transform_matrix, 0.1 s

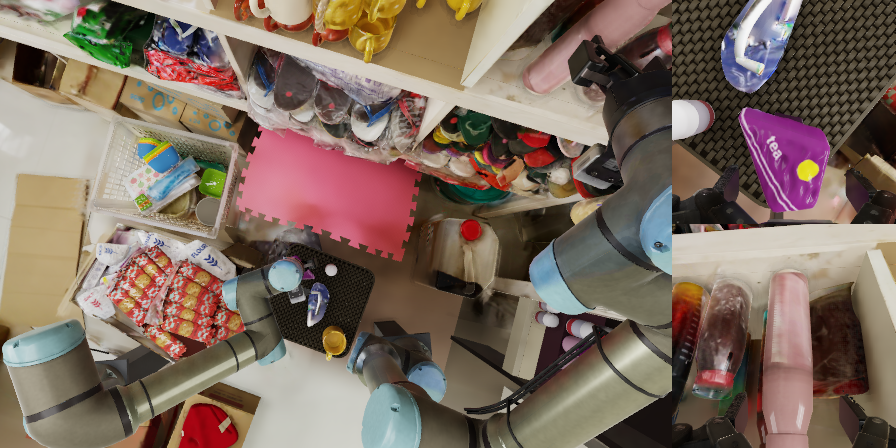R 586 -624 761, 74 -35 -57, 42 91 0, 75. L 319 -140 2, 0 0 -100, -21 98 0, 87. Camera 372 -231 1202, 6 -4 -100, -8 -100 4
right matrix: -0.521 0.424 0.741 0.586 0.241 0.906 -0.349 -0.624 -0.819 -0.003 -0.574 0.761; gripper: 0.075
left matrix: -0.977 -0.214 0.002 0.319 -0.214 0.977 0.003 -0.140 -0.003 0.003 -1.000 0.002; gripper: 0.087

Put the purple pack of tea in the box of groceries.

right matrix: -0.522 0.425 0.740 0.586 0.242 0.905 -0.349 -0.624 -0.818 -0.003 -0.575 0.761
left matrix: -0.979 -0.205 0.003 0.320 -0.205 0.979 0.003 -0.139 -0.003 0.002 -1.000 -0.028
